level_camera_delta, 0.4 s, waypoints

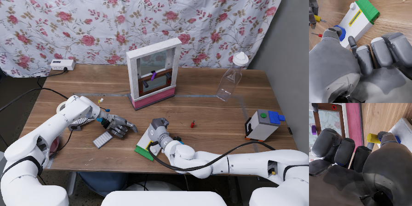R 54 863 473, 39 67 63, 74 18 -65, 13, tips -34 -156 230, -33 -178 232, -13 -144 135, 8 -147 132, 29 -154 129. L -78 898 484, 83 8 -56, 0 99 13, 21, tips -58 150 223, -58 179 224, -25 147 126, -5 153 128, 13 161 121. Camera 968, 1 81 59, 100 -2 0

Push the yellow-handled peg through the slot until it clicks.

R450498472509478472487t500500500i500500500m500500500 L500500500500500500502t500500500i500500500
